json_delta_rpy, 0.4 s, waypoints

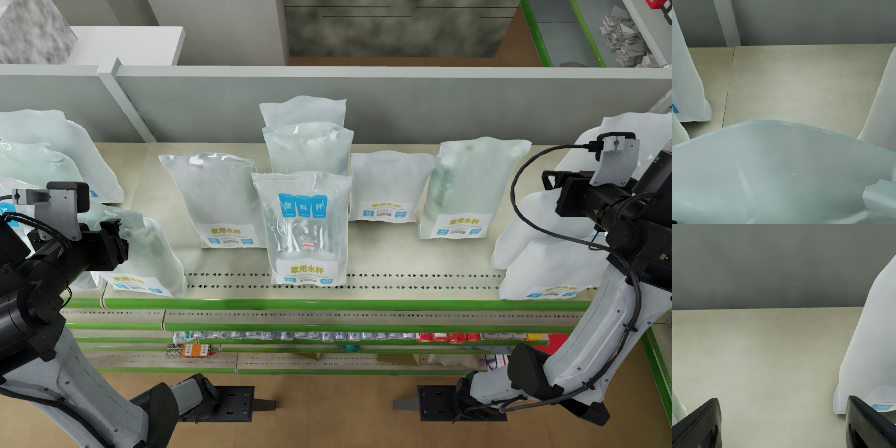R 353 -403 469, 85 1 -53, 1 -100 -1, 62. L 260 373 474, 84 -1 -55, -1 -100 1, 61. Camera -7 7 988, 45 -1 -89, 0 -100 1

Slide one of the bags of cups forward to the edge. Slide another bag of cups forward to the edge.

{"right": {"position": {"x": 6.2, "y": 8.6, "z": 59.1}, "rotation": {"roll": 0.1, "pitch": -13.2, "yaw": -1.0}}, "left": {"position": {"x": 5.7, "y": 3.0, "z": 41.3}, "rotation": {"roll": 0.2, "pitch": -8.3, "yaw": 0.8}, "grip": 0.62}}
